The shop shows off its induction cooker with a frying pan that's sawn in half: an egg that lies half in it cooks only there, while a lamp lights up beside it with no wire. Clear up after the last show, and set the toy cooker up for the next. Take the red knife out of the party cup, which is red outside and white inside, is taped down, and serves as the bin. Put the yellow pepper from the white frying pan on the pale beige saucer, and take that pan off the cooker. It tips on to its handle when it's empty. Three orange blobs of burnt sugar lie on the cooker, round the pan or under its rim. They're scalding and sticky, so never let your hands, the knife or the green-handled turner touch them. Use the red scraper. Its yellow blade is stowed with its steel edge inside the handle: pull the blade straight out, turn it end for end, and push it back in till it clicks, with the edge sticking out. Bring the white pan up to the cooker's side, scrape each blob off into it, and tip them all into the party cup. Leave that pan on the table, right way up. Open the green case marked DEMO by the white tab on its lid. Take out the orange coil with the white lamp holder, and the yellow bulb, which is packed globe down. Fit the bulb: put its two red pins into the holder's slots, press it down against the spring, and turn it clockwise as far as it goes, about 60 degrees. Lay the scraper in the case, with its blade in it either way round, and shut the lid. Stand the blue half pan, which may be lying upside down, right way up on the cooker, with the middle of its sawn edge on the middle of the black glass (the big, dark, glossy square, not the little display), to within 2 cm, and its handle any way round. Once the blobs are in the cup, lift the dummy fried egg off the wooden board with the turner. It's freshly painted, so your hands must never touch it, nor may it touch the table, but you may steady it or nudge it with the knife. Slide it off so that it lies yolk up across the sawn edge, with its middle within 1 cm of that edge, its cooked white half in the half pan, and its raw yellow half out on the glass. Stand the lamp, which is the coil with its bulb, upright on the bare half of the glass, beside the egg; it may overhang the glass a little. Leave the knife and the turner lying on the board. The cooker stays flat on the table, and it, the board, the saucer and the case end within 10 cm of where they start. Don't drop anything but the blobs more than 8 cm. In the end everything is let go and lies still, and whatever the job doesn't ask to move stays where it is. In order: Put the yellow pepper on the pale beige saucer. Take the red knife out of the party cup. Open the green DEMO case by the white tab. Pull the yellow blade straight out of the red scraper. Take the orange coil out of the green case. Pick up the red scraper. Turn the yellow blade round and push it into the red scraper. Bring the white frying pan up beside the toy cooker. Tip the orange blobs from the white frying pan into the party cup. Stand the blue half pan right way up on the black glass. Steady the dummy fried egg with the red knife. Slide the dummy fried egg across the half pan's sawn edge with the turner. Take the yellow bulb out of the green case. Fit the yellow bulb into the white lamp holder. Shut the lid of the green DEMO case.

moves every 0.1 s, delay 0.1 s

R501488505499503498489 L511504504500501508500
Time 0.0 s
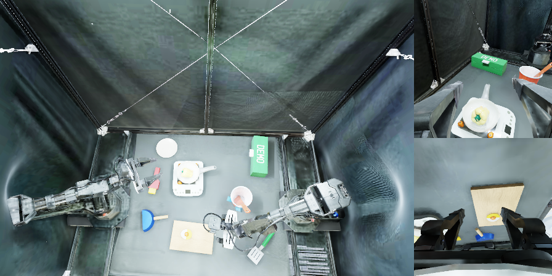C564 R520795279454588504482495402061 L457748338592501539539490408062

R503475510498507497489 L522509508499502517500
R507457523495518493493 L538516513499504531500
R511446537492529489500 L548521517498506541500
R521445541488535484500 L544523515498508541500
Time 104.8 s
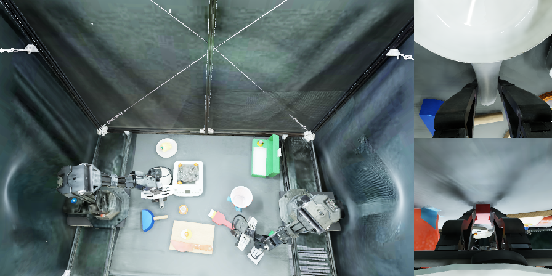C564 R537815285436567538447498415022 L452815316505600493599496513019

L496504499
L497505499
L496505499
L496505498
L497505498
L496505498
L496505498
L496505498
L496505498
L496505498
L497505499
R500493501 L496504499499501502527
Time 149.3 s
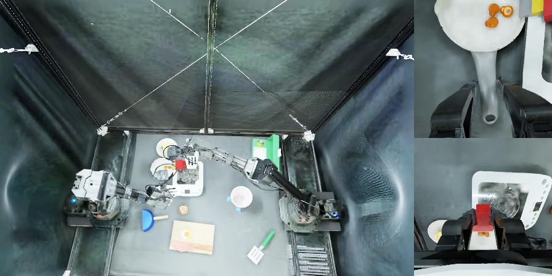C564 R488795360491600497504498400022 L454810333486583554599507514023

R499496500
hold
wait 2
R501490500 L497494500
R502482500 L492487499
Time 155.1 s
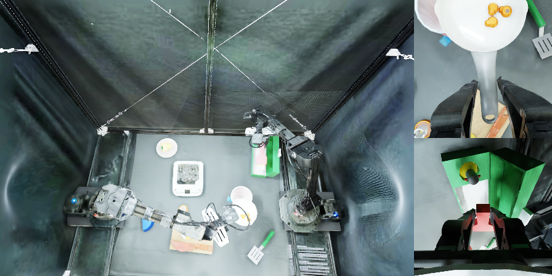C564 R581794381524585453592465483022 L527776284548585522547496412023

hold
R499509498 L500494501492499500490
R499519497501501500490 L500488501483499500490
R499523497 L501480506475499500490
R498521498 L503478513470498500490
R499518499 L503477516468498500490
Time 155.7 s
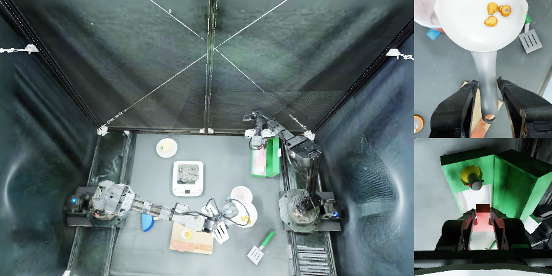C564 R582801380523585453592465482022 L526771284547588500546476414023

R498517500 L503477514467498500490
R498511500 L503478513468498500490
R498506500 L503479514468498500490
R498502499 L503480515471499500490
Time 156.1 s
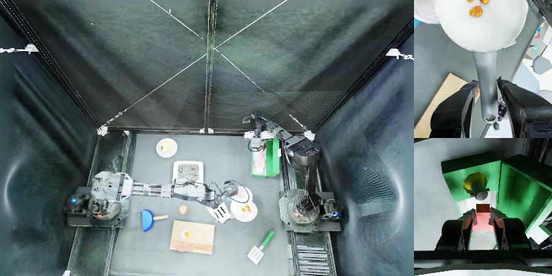C564 R582805380523585453592465482022 L526765289546584473547450427023

R498500499 L503481515474499499490
R499500499 L504485515475499500490
L505488515475499500490
R498500499 L505492517475500501490
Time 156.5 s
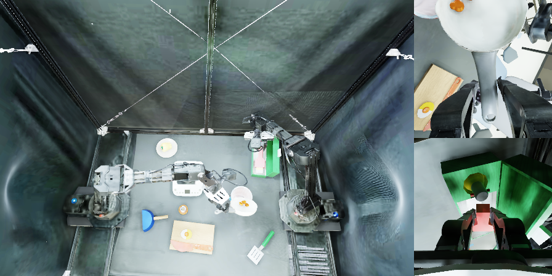C564 R582805380523585453592465482022 L526759294547573450548431445023

L506493519476500500490
L506493520476500500490
L505494520475500500490
L505494521475500500490
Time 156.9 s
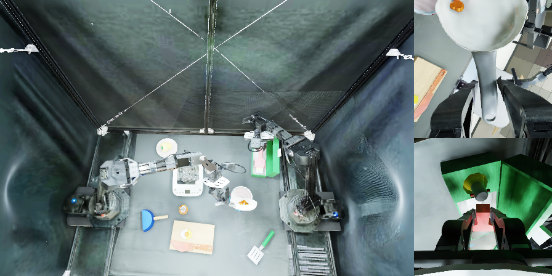C564 R582805380523585453592465482022 L526757300546557432549420466023

L505494522475500499490
L505495522475500499490
L505495523475499499490
L505496524475499499490
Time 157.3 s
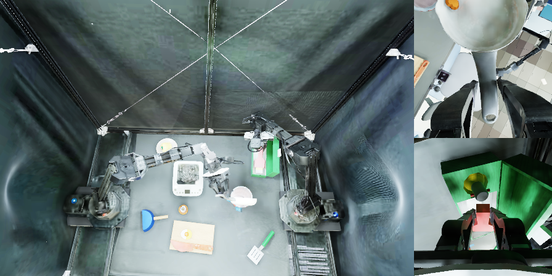C564 R581805380523585453592465482022 L527756307545538419551415489023

L505497524475500499490
L504498525475500498490
L504499525475500498490
L503500525477499498490
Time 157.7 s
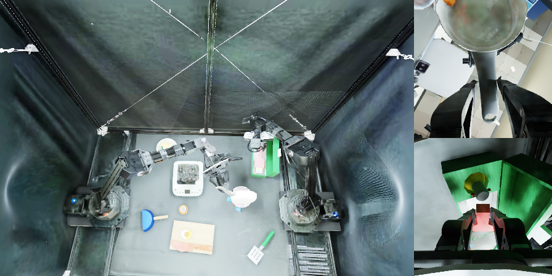C564 R581805380523585454592465482022 L527756315546512412552416515023

L503501523478499498490
L503499517484499498490
L503498510491499499490
L502496506495499498490
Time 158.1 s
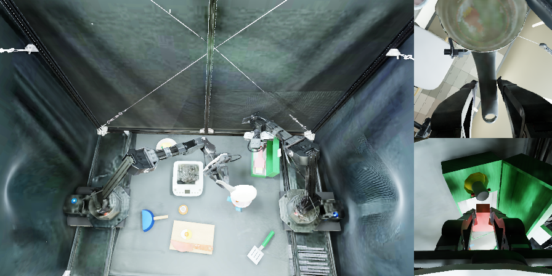C564 R581805380523585454592465482022 L528758320546498411551419528023

L502496505496500498490
L502497505497500498490
L502498505497500499490
L502497505497499499490
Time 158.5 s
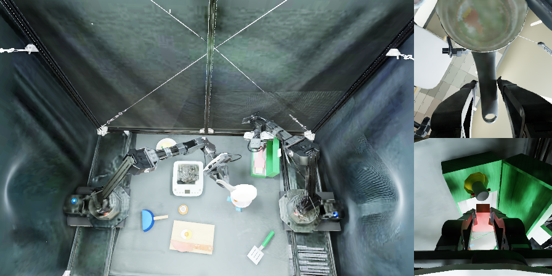C564 R581805380523585454592465482022 L528757320546497411551419529023

L501498505497499499490
L501498505497499499490
L501498505497499499490
L501498505497499499490
L501498504497499499490
L501498504497499499490
L501499504
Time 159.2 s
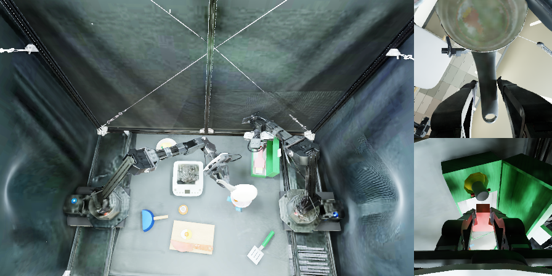C564 R581805380523585454592465482022 L528757320546497411551419530023

L501500504
L501500504
L501499504
L501499504
L501499504
L501500503
L500499502
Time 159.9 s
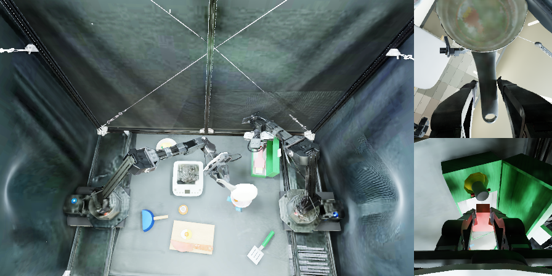C564 R581805380523585454592465482022 L528757321547495412551420531023

hold
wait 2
R499500501500500500514 L500491494507500499490
R500500500500500499511 L500482487513500499490
R500500500500500499509 L499481472528500498490
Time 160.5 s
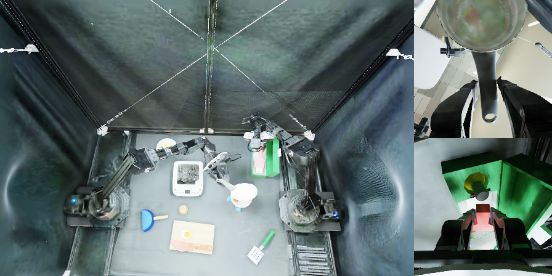C564 R581805380523585453592465482027 L528757321547498412551419529023

L498483458539501497490
L498492450545502498490
L497500449547502498490
L497507455547501499490
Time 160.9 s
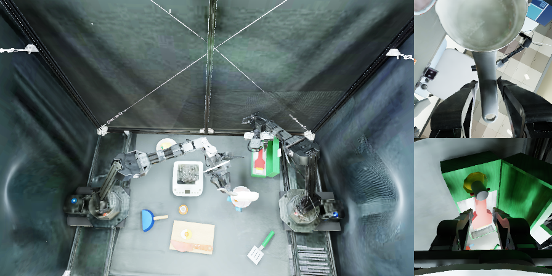C564 R581805380524585453592464481031 L528753309547535419550414491023

L497511460547500499490
L497516465547500498490
L498518467547501497490
L485519484546505497490
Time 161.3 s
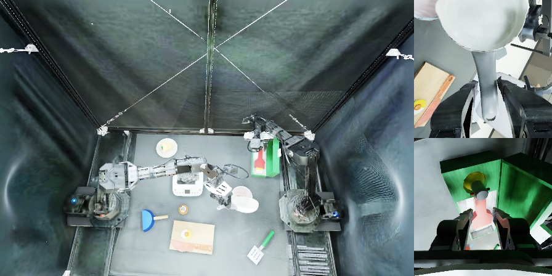C564 R581805380524585453592464482031 L528758295546573449550431447023

L472519499544509497490
L458514525533512497490
L451509542523514497490
L446511550515515498490
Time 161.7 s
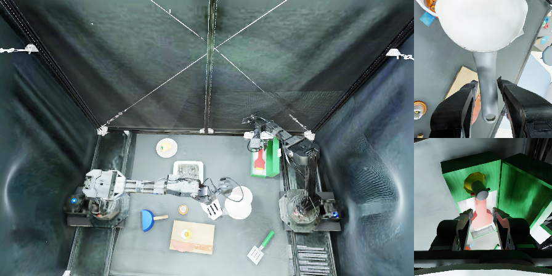C564 R581805380524585454592464481031 L517764294544587479538461416023

L444515551511515499490
L449522552509518499490
L456527553508521499490
L471532559508524497490
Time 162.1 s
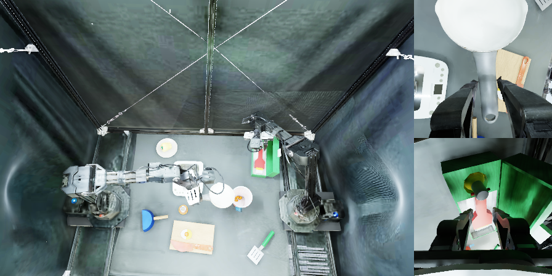C564 R581805380524585454592464481031 L499769311541589481516472405023

L483535563508524496490
L500535564507522495490
L511536563506521496490
L525529561505518495490
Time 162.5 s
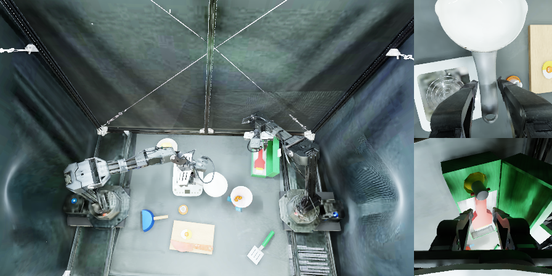C564 R581805380524585454592464481031 L494779333540588477484482403023

L535523559504516494490
L541521558504514494490
L543521556504513494490
L539526556504512494490
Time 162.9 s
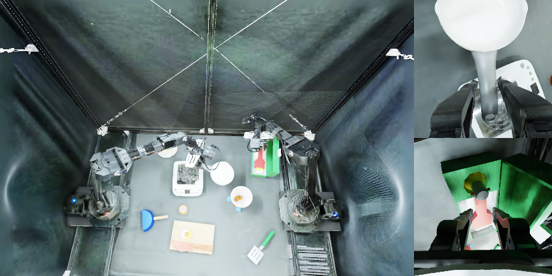C564 R581805380524585454592464481031 L505787354542587473463489408023

L535531556504512494490
L525534547504509495490
L518535538503507495490
L511531521502504497490
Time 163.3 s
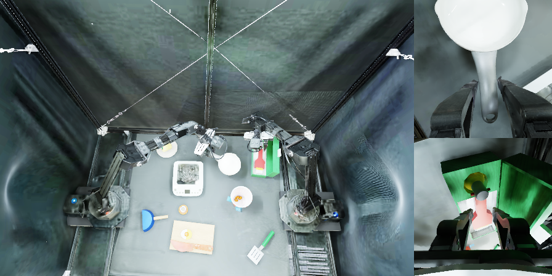C564 R581805380524585454592464481031 L516798371544585470450495414023

L506529510
L504523502
L503520501
L502514500
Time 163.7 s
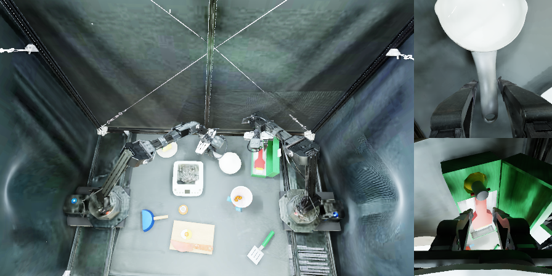C564 R581805380524585454592464482031 L518807375545584470448497415023

L500509498
L499505498
L499505497
L499505497
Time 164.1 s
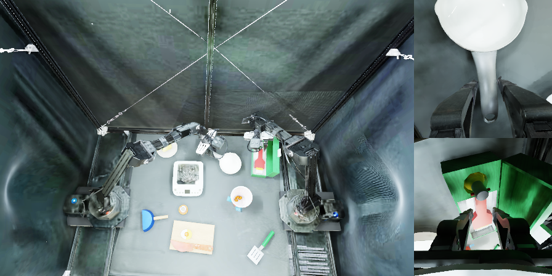C564 R581805380524585454592464482031 L518809376545584470448498415023

L499504497
L499504497
L499504498
L499504498
L499503498
L499503498
L499503498
L499503498
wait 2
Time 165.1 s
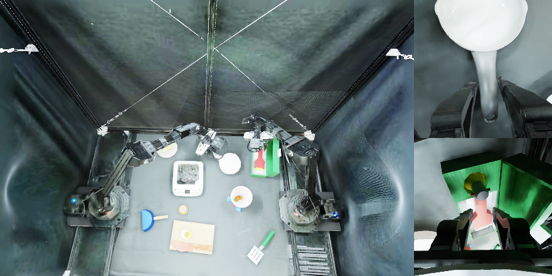C564 R581805380524585454592464482031 L518810375545584470448497415023

hold
hold
L501499500501500500522
L501499500501500500522
L501499500500500500519
